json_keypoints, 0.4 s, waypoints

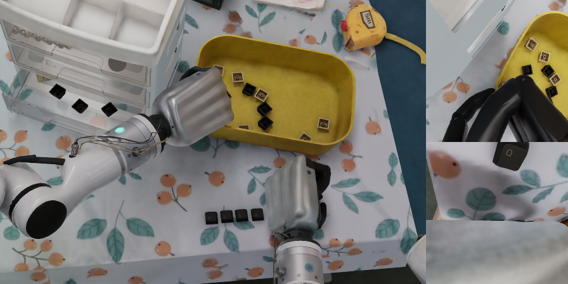R 296 -266 6, 20 -55 -81, 94 33 1, 24, tips -11 98 112, -27 120 138, -27 80 81, -39 88 64, -56 85 55. L 426 -86 48, 38 -7 -92, 29 -94 19, 3, tips 1 100 106, 23 108 136, 24 80 83, 37 88 66, 53 88 56. Camera 2 9 866, 41 -13 -90, -7 -99 11
{"right": {"points": [271.8, -200.1, 103.8, 275.3, -272.9, 5.9, 317.0, -258.2, 6.4], "thumb": [-10.5, 97.8, 112.3], "index": [-27.0, 120.2, 137.7], "middle": [-27.4, 79.7, 81.0], "ring": [-39.5, 88.4, 64.0], "little": [-55.6, 84.9, 54.8]}, "left": {"points": [380.2, -77.9, 158.3, 429.1, -97.0, 49.8, 422.6, -75.8, 45.5], "thumb": [1.4, 100.2, 105.6], "index": [23.3, 107.9, 136.2], "middle": [24.5, 80.4, 83.5], "ring": [37.5, 87.5, 66.3], "little": [53.3, 87.8, 56.3]}}

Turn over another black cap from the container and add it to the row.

{"right": {"points": [283.6, -251.5, 126.7, 272.7, -275.7, 6.8, 320.5, -255.7, 9.7], "thumb": [-10.4, 97.9, 112.0], "index": [-27.0, 119.7, 137.6]}, "left": {"points": [380.1, -77.8, 158.3, 428.7, -95.9, 49.6, 422.9, -77.1, 45.8], "thumb": [1.6, 100.1, 106.4], "index": [23.2, 107.3, 135.9]}}
